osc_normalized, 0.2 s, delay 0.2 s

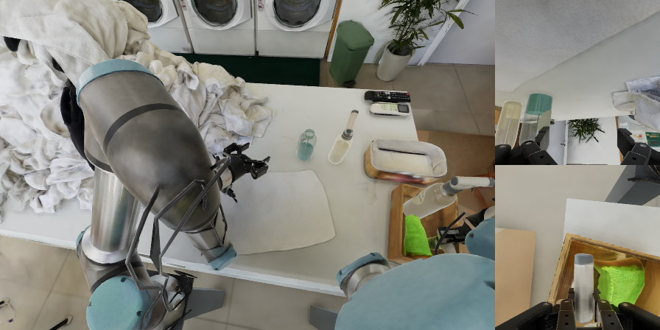R 273 -460 82, 0 0 -100, -9 100 0, 23. L 486 81 98, 76 -48 -45, 53 85 0, 84. Camera 76 7 767, 46 14 -87, 15 -99 -7

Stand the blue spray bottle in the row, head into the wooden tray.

[0.000, 0.000, 0.000, 0.000, 0.000, 0.000, 1.00, 0.000, 0.000, 0.000, 0.000, 0.000, 0.000, -0.92]
